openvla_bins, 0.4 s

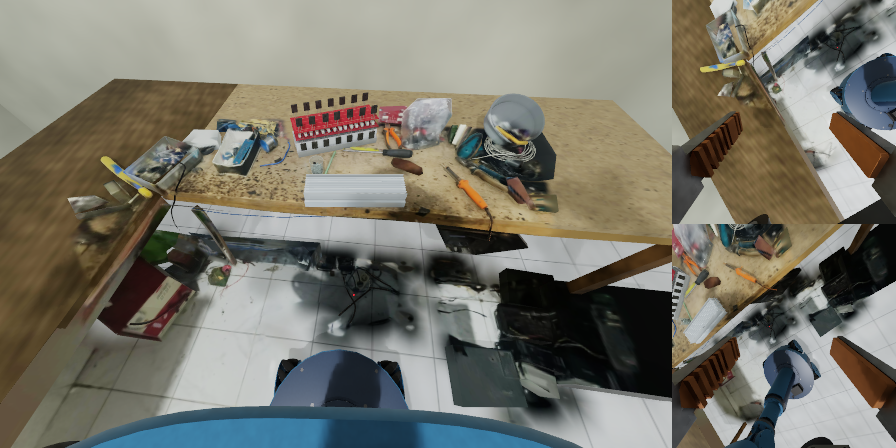R 488 3 193, -1 22 98, 75 65 -13, 68. L -484 -2 207, -1 20 98, 75 65 -12, 68. Base. Head 0 56. Camera 554, -1 -56 -83

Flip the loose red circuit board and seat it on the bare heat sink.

128 128 128 128 128 128 255 128 128 128 128 128 128 255 144 125 132 128 128
